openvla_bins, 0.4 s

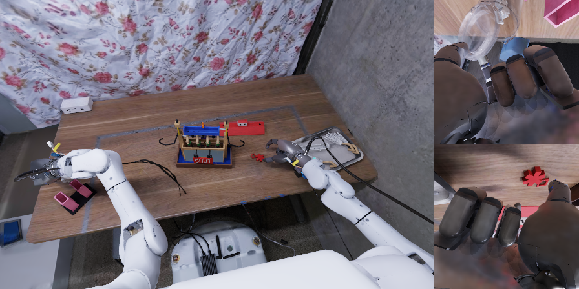R 227 44 968, -50 34 80, -33 78 -54, 57, tips -51 -123 239, -52 -191 244, -20 -140 138, -1 -142 133, 16 -150 128. L -618 64 834, -15 6 99, -81 57 -15, 11, tips -80 151 210, -80 176 215, -43 153 124, -25 150 119, -9 162 112. Camera 878, 0 -57 -83

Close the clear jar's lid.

128 128 128 128 128 128 159 128 128 128 128 128 128 128 128 128 128 128 128 128 128 128 125 130 127 134 134 122 0 128 128 128 128 128 128 128 128 128 128 128 128 128 128 128
